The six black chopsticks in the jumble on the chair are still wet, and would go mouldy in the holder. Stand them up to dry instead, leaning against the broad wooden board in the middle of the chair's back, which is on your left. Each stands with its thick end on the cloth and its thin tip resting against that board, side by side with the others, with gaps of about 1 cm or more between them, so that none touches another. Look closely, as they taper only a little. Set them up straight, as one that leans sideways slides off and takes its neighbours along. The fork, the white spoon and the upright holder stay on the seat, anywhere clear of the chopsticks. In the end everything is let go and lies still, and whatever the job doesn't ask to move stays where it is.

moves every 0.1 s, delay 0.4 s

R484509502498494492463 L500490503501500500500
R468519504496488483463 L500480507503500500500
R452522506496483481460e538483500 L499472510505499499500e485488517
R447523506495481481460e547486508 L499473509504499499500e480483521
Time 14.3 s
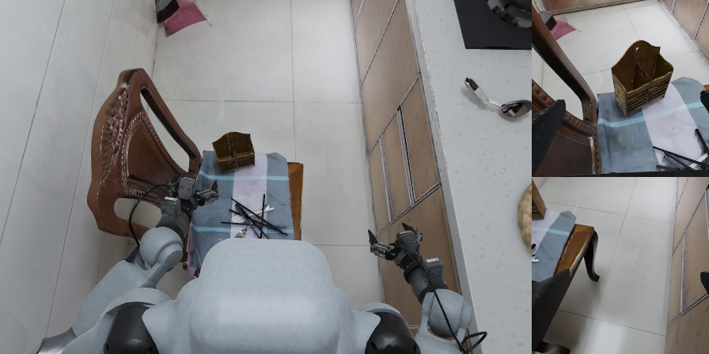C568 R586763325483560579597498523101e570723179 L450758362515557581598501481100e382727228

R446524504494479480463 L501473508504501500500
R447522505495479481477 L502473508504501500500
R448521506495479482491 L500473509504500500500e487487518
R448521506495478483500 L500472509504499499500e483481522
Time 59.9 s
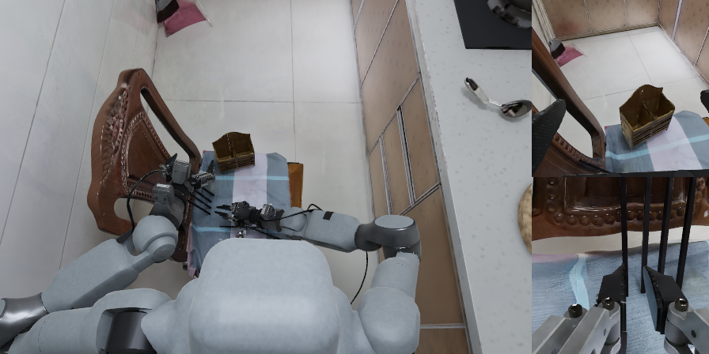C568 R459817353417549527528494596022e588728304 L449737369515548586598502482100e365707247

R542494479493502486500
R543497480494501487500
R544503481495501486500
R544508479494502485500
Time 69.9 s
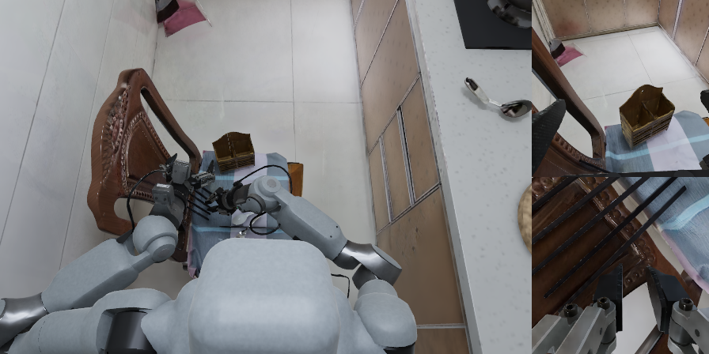C568 R452798346436576507560555442022e573747288 L449737369515548586598502482100e365707247

R521504496515476491500
R522504496514476491500
R524507496513475491500
R524507496513475491500
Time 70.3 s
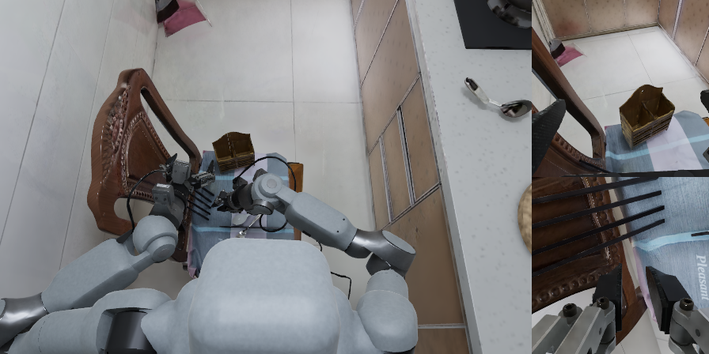C568 R461799346445583505581555481023e580740295 L449737369515548586598502482100e365707247

R526510496512475491500
R525511494511474491500e519462524
R526513495511474491500e519439540
R530514497511473490500
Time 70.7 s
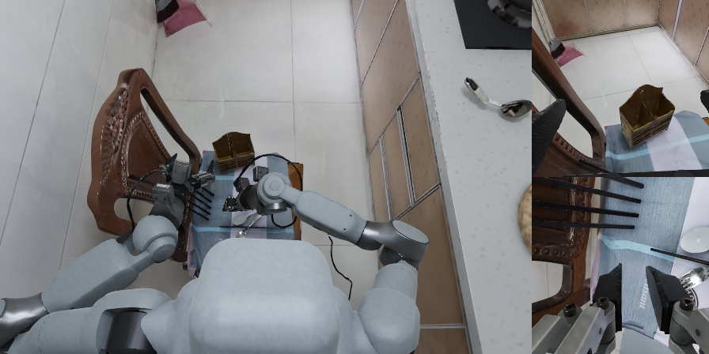C568 R469801345453588504587546518023e586733300 L449737369515548586598502482100e365707247

R532517496510473490500
R530518495509473490500
R529519496508473490500e488452528
R525518497508472491500e484460524
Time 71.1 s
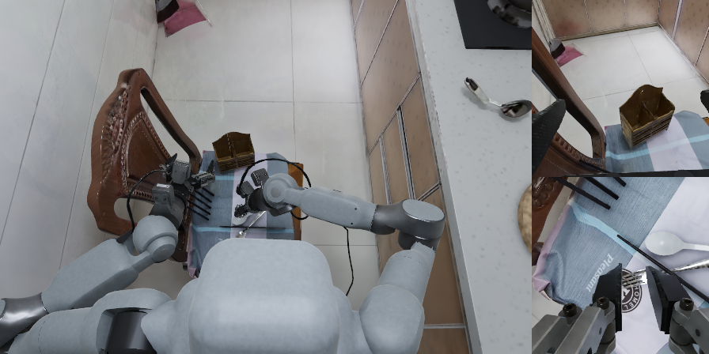C568 R480806344462593503574528561023e592714312 L449737369515548586598502482100e365707247

R524518499507472491500
R520517498506472491500
R514515500506472491500
R509514500505472492500e459471522
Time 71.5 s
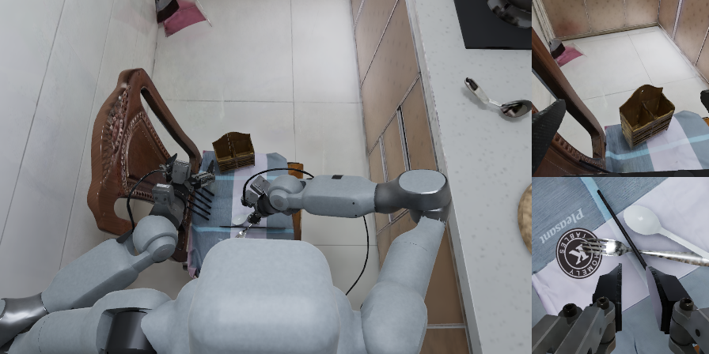C568 R491813343473596502545511589023e589696323 L449737369515548586598502482100e365707247

R504508501502484495500e471479514
R506503504501496497500
R504501503
hold
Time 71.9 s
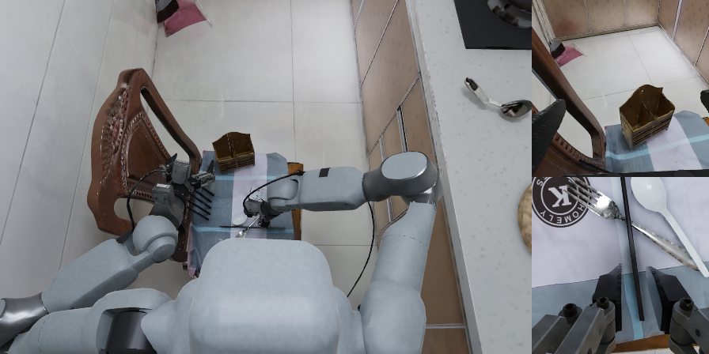C568 R495819342483599500506501600023e580687329 L449737369515548586598502482100e365707247

hold
hold
hold
hold
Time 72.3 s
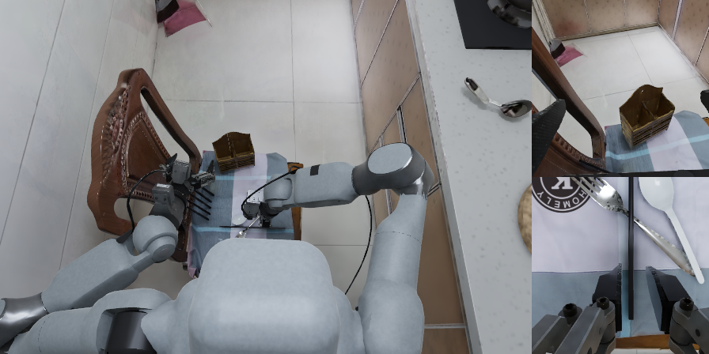C568 R496820343485599500502500600023e574685331 L449737369515548586598502482100e365707247

hold
R498515500
R496530500
R496534498
R496531500
R495528502e483517501
R497518500e487509501
R499512500
R498512501
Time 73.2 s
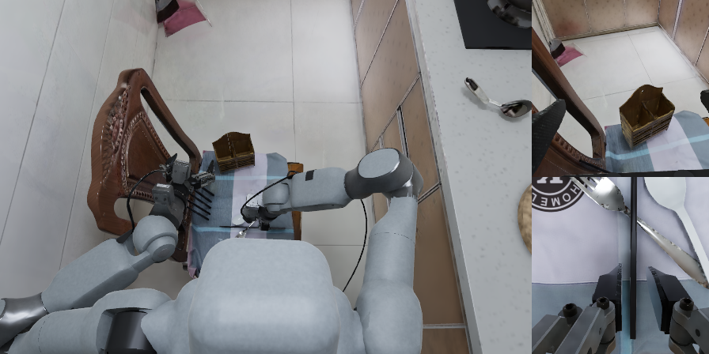C568 R494832343485599501502500600023e570691331 L449737369515548586598502482100e365707247

R498509500500499500477
R499503500500499500477
R499500501500500500487
R498500500500500501495
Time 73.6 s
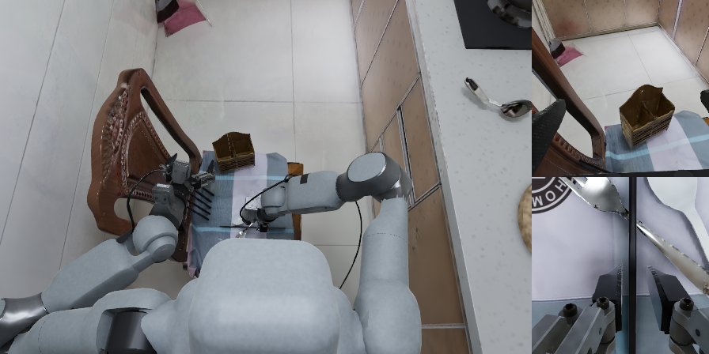C568 R494838343485599501502500600023e566694331 L449737369515548586598502482100e365707247

R498500500500500501495
R499500500500500500495
R500484500
R500468500
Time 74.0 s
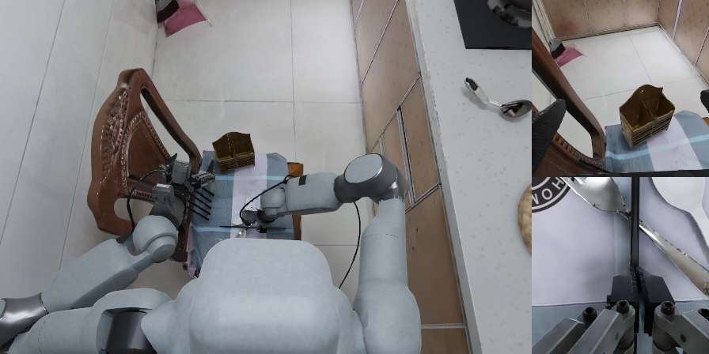C568 R493839343485599500501500600006e565695331 L449737369515548586598502482100e365707247

R497475501
R496491499
R498499497
hold
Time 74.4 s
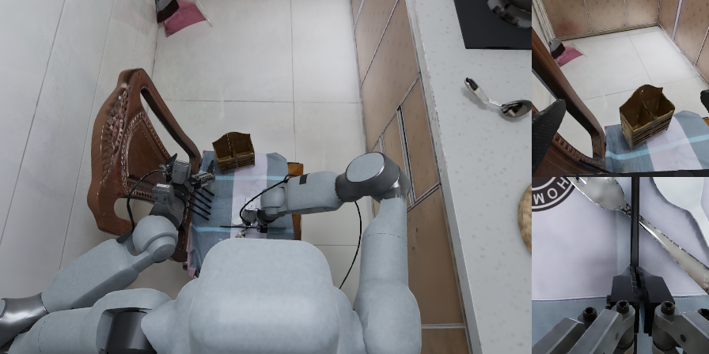C568 R494833343486599500502500600006e566693331 L449737369515548586598502482100e365707247

hold
hold
hold
hold
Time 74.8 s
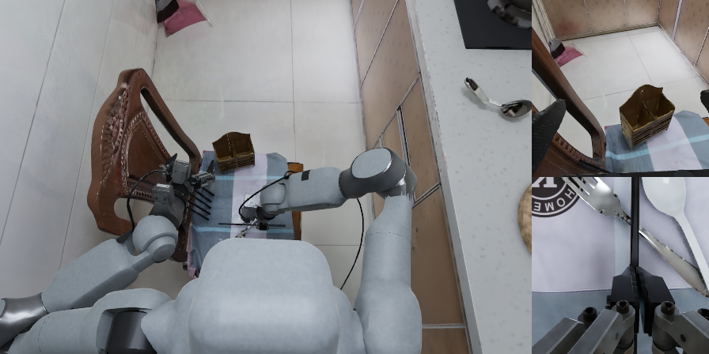C568 R493831343485599500501500600006e571689331 L449737369515548586598502482100e365707247

R492478500501501509495
R484456501503501518495
R474451504504501523495
R463454501503501525495
R455464500503501526495
R451472503504501528495e521530483
R450485501503501528495e512547482
R451495504502502528495
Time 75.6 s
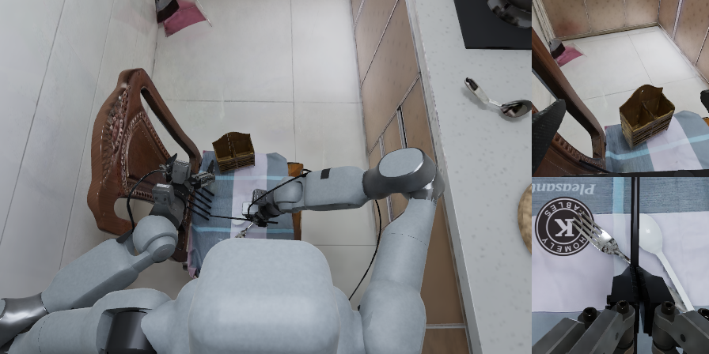C568 R482813344455589504504497600006e583687327 L449737369515548586598502482100e365707247

R452505505503502529495
R456514505503502528495
R465524504502502527495e466575470
R470527506503502527495e453580459
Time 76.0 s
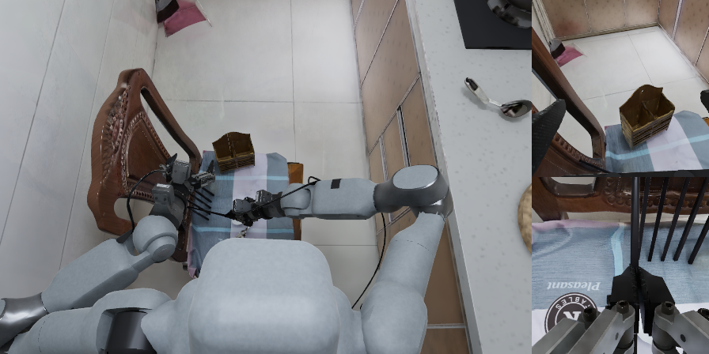C568 R463804344426566507506495600006e588698322 L449737369515548586598502482100e365707247

R481532509501503515495
R487534509500503503495
R492520510e478521484
R495516504e487518483
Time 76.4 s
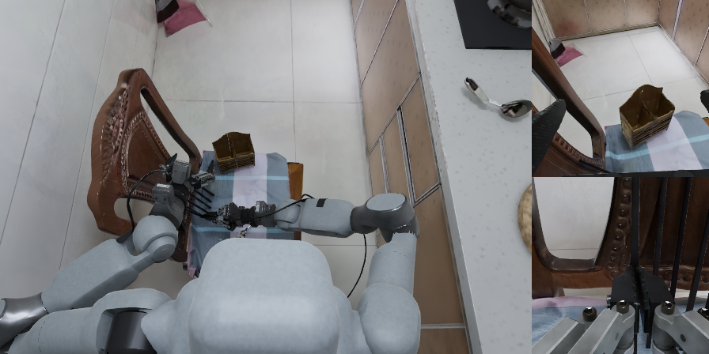C568 R441807344403522509508496600006e576725312 L449737369515548586598502482100e365707247

R500509504500502500514
R500503503500501500513
R500500502500500500510
hold
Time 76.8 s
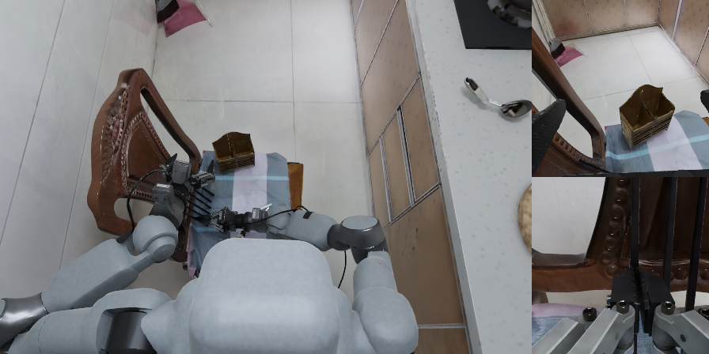C568 R437817345402519511510496599006e565738304 L449737369515548586598502482100e365707247

hold
hold
hold
hold
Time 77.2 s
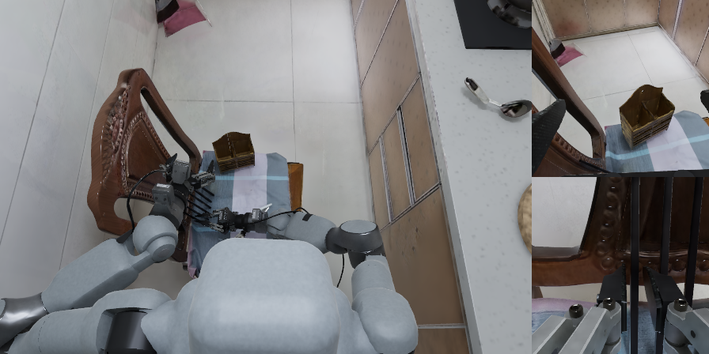C568 R437818346402519511511496599017e564740302 L449737369515548586598502482100e365707247

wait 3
R508497499
R515494498
R525491497
R530487494e537498485
R521490494e528502483
R523482496
R529474492
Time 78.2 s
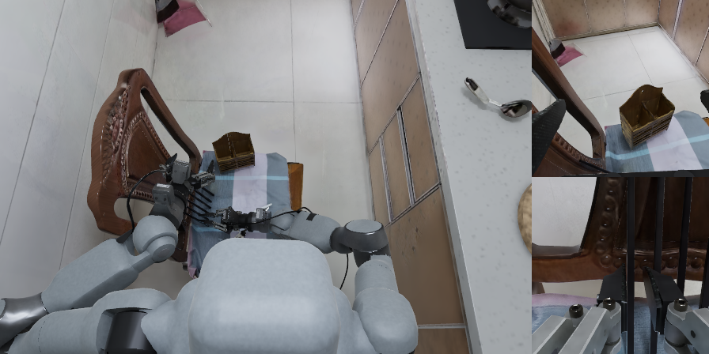C568 R443815346402519512511496599017e570739301 L449737369515548586598502482100e365707247

R538472495
R534467495e542487479
R530463493e539488475
R529462495
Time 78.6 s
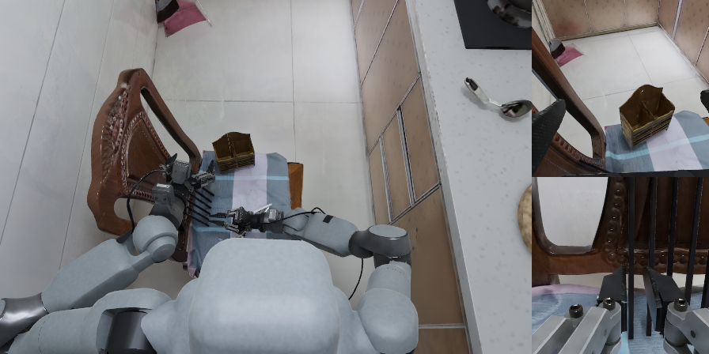C568 R453811344402519511511496599017e582737297 L449737369515548586598502482100e365707247

R515477496
R502490498
R498497497
hold
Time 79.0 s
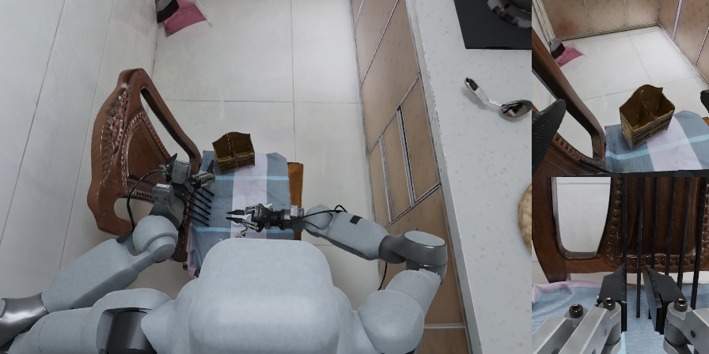C568 R470797343403520512511496599017e599731292 L449737369515548586598502482100e365707247

hold
hold
hold
hold
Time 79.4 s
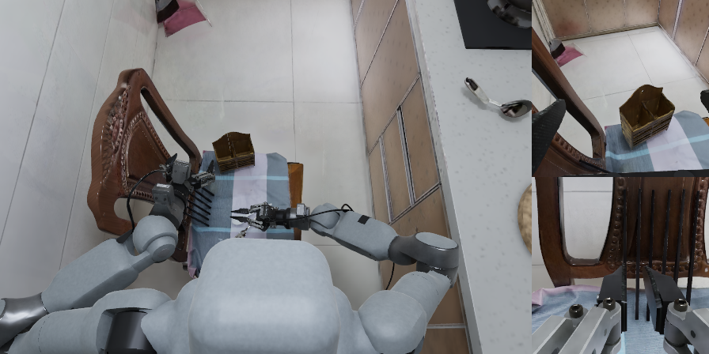C568 R470794343402519511511496599017e603728290 L449737369515548586598502482100e365707247

hold
hold
hold
hold
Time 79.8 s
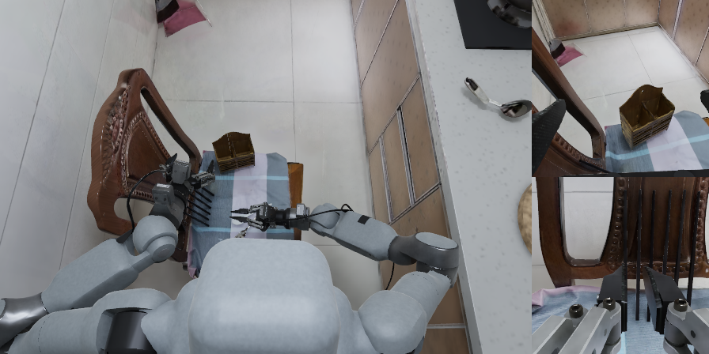C568 R470794343402519511511496599017e603728290 L449737369515548586598502482100e365707247

hold
hold
hold
hold
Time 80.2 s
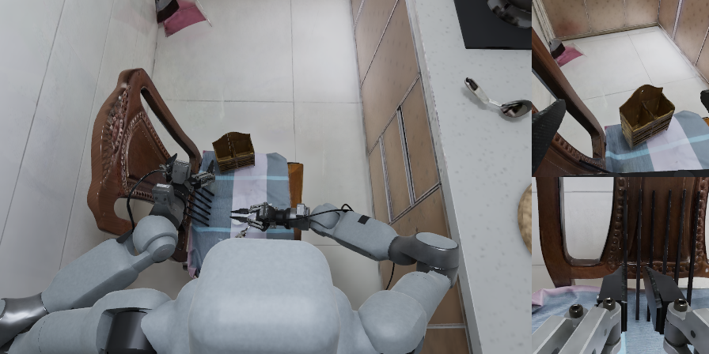C568 R470794343402519511511496599017e603728290 L449737369515548586598502482100e365707247

hold
hold
hold
hold
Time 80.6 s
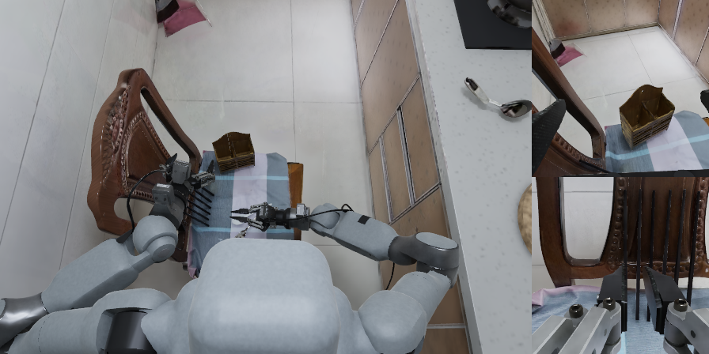C568 R470794343402519511511496599017e603728290 L449737369515548586598502482100e365707247

done
